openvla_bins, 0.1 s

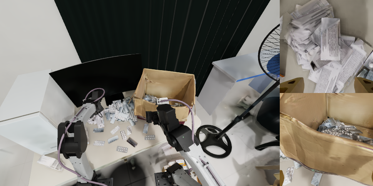R 102 101 656, -11 -26 96, 99 -9 9, 94. L -347 144 915, -41 31 86, 68 -52 51, 51. Camera 875, -2 -68 -73

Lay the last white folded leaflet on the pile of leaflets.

128 128 128 128 128 128 255 128 128 128 128 128 128 141
